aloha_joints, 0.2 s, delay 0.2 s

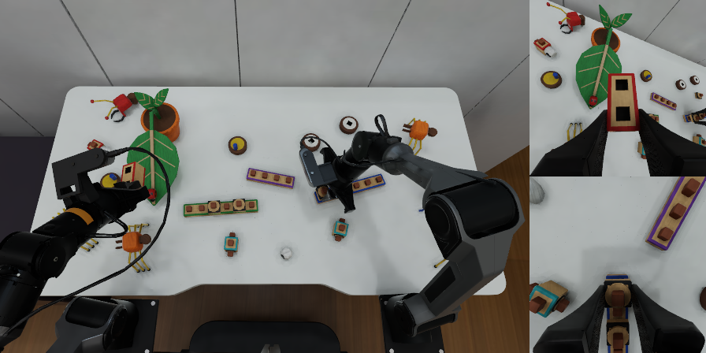R joints 13 108 -57 20 44 -104, 287 -164 50, -7 25 -97, 96 27 0, 30. L joints -11 44 -33 -2 40 -25, 228 252 240, 64 -20 -74, 12 -93 35, 31. Camera -1 -1 854, 38 -1 -93, -2 -100 1
[-0.198, 0.769, -0.584, -0.043, 0.699, -0.438, 0.31, 0.235, 1.879, -0.988, 0.348, 0.771, -1.810, 0.30]

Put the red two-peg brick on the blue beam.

[-0.199, 0.768, -0.598, -0.045, 0.707, -0.433, 0.00, 0.228, 1.892, -0.994, 0.359, 0.778, -1.824, 0.00]
